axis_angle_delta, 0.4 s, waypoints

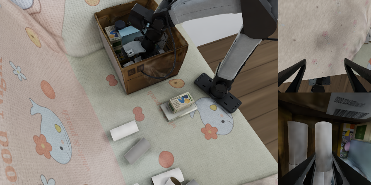R 161 -614 66, 26 -18 -95, -21 -97 12, 37. L 272 249 304, 47 -1 -88, -2 -100 0, 98. Camera 474 -280 671, -31 -33 -89, -74 67 1

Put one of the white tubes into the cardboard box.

right position: 0.9 0.3 -0.1; rotation: 0.43 -0.86 0.29 2.8; gripper: 3.6
left position: 0.0 0.0 0.0; gripper: 9.8
